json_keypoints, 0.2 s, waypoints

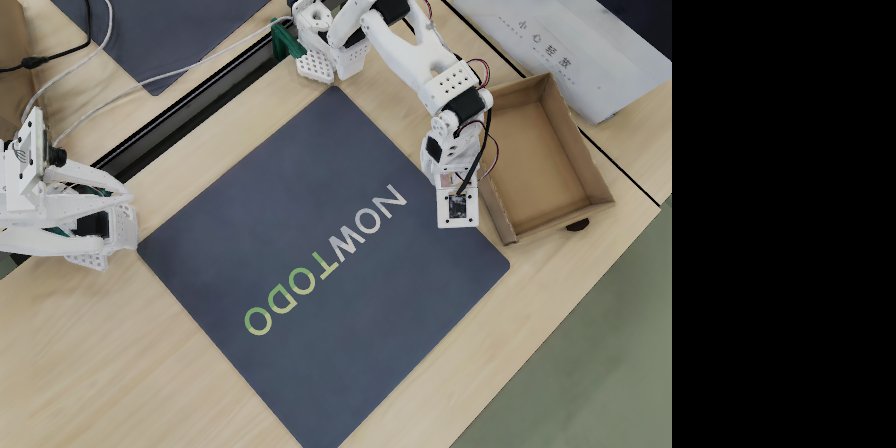R 265 -28 79, 23 -1 -97, -63 -76 -14, 16. Camera 267 -285 617, -11 17 -98, 67 74 6
{"arm": {"points": [237.7, -27.2, 195.7, 276.7, -14.5, 81.5, 253.9, -42.1, 76.4]}}

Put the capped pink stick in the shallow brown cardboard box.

{"arm": {"points": [244.0, 1.7, 203.4, 279.4, 11.5, 88.7, 268.4, -4.9, 85.6]}}
